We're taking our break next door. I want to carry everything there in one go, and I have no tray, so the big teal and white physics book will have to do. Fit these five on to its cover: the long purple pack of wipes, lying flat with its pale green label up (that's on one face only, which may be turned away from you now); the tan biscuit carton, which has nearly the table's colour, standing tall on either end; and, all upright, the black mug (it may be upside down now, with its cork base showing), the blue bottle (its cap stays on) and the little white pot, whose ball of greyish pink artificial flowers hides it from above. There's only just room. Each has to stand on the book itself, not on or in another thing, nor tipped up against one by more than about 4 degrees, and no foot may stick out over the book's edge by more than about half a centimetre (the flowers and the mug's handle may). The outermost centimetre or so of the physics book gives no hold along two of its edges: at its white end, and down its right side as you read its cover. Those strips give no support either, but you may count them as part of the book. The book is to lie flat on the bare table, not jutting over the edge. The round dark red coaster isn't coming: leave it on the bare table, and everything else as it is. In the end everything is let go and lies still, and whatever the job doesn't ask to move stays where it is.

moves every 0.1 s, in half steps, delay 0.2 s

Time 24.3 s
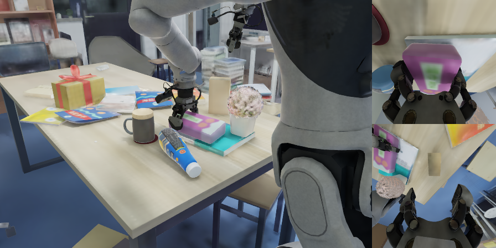C525 R547557550475597505521500598094e640496529 L501618498501600501568498574109e482512433

hold
hold
hold
R494520501 L500494497
R488542503 L500486497
R482580504 L496466502
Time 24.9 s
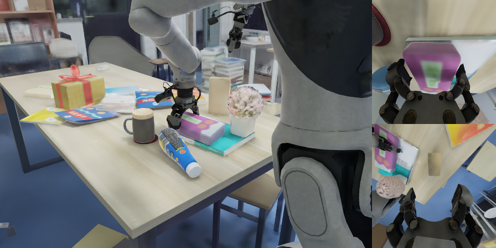C525 R546559550474596506521500598094e638498529 L501618498501600501568498573118e481509433

R478604503 L495452504
R483594499 L475432503e481438495
R487572498 L456418502e477424490
R491536498 L420414497501502506500
R498514496 L406420491501504506500
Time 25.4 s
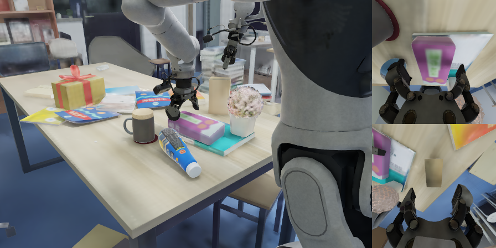C525 R541577552474596506522500598094e634503529 L497605498502600501568498573118e477501431

L395430486501504506500
L391436485501504506500
L385446483499504504500
L379450481
L376454478499502502500
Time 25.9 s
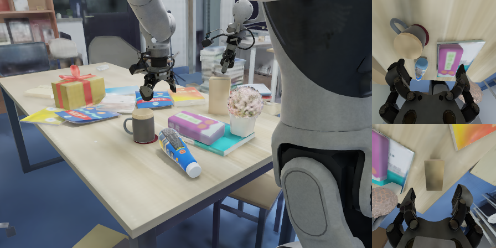C525 R541579551475597505521500598094e633504529 L474588495500600501572499569118e472487425

L377458479
L401468485
L427476487
L463488492
L482496497e497510498
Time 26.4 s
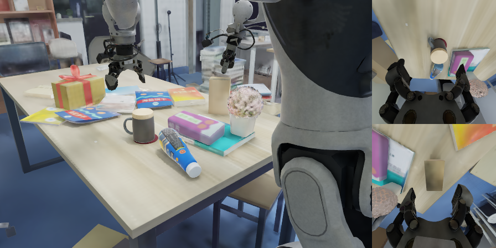C525 R541579551475597505521500598094e633504529 L449579490501600501573499568118e470483421

L497500498e497510498
hold
hold
hold
hold
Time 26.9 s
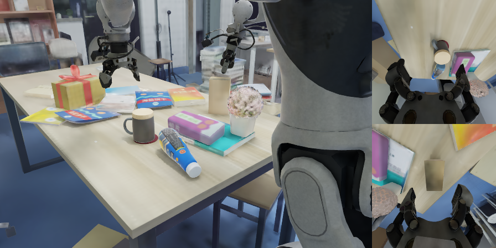C525 R541579551475597505521500598094e633505529 L447578490500600501573500569118e470483420

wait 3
R497514500
R493528502
R490542500
R490548500
R491546498
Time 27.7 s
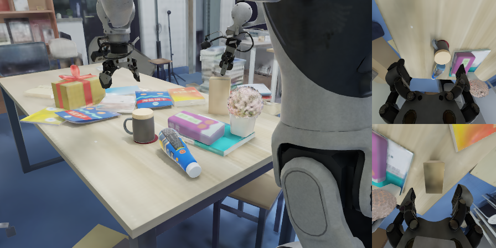C525 R540583552474596506521500598094e631506529 L447578490500600501573500569118e470484420

R493542500
R493532500500502500460
R496522499500502500460
R498512499500500500460
R502504501500500500460
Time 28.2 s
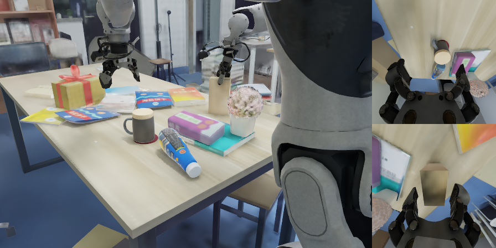C525 R538592552474596505522500598060e628510528 L447578490500600501573500569118e470484420

R502502501500500500460
R502502501500500500460
R503502500500500500460
hold
R500494500
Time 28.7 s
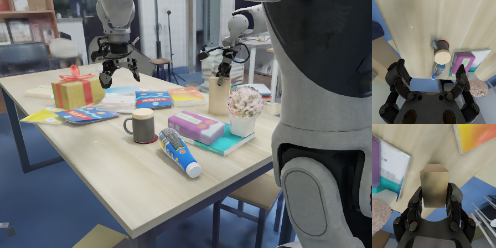C525 R537592552474596505522500598056e627509528 L447578490500600501573500569118e470484420

R499486502
R480458493
R461432483
R439414448496496505490
R436412419493492510490
R442418398486484515490
R452422391483480515490
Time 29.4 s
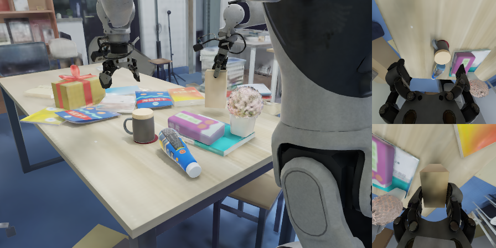C525 R530579543473596502521504598056e624506528 L447578490500600501573500569118e470484420

R463428387486474515490
R467432382489468514490e493500500
R475440378494458511490e484500498
R479448373496452509490
R488460368504446505490
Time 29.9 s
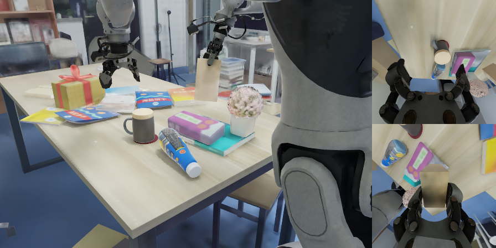C525 R521562514465592483494516599056e621504528 L447578490500600501573500569118e470484420

R494464370510440503490
R501476373517434501490
R508488380523436500490
R521506383524440498490e441460482
R531518383524444498490e440458480
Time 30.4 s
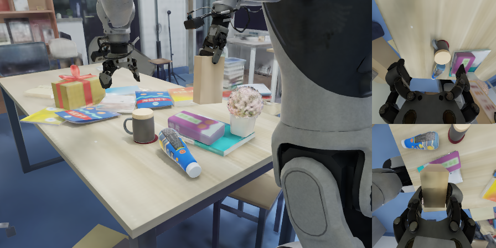C525 R521557483476594476445507583056e611501526 L447578490500600501573500569118e470484420

R545548411516466499490
R553570430506486499490
R549588462
R537592478e507536500
R522574491
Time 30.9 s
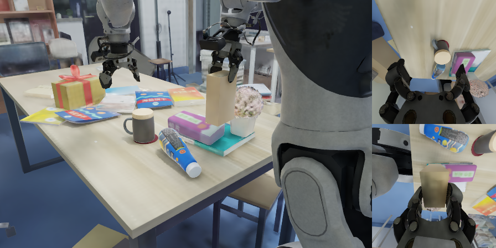C525 R531570462482597481426499567056e603500524 L447578490500600501573500569118e470484420

R514552495
R503522500
R500506500
hold
hold
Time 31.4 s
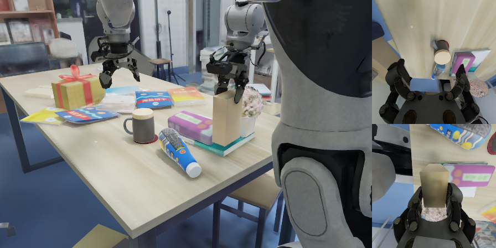C525 R534582461483597481426500567056e604505524 L447578490500600501573500569118e470484420

hold
R499506504
R500512510499500502490
R503520510
R502522507
R502516501
R502512501
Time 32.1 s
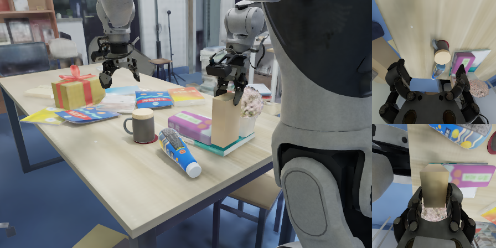C525 R534585463482596480426500567056e605506524 L447578490500600501573500569118e470484420

R500506500500498500517
R500504500500498500517
R500500500500500500515
hold
hold
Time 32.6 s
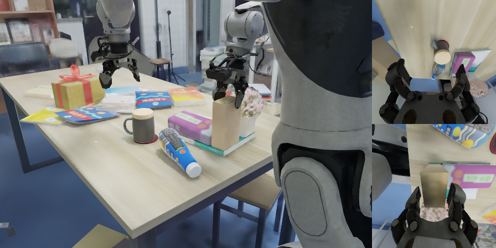C525 R534586463482596480426500567071e605507524 L447578490500600501573500569118e469484420

hold
R503488502 L524512495
R506476505 L547524491
R512454517494500508500 L578548487
R519440525491502516500 L591568483500498497500
R521450539476508532512 L567564485
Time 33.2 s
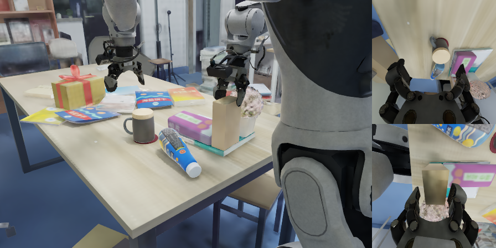C525 R535582463481596478425500566072e612507525 L454583489498600501572501569118e469485419

R518464542462508547512 L529546492
R529476565458514548525e698546490 L506520499
R530476573456516547519e683542468 L503506502
R534472591453516545525 L502500504
R536468605452514544515 L502500504
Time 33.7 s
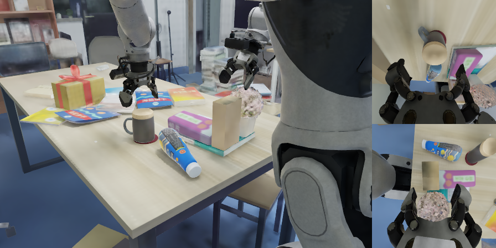C525 R539570473445569453430493571099e644510526 L463593486500600500572500570118e468489418

R535466619453516542512 L502500504
R533464621451516541505 L502500504
R531466614451514541500
R528470605451512538500
R518484572461508528500
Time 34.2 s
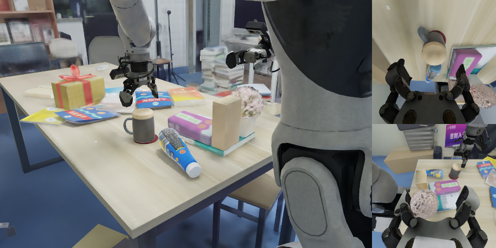C525 R547557499422515440439499579117e664514519 L463593486500600500572500570118e468489418

R507494543471506521500
R502498517484502511500
R500504503
hold
hold
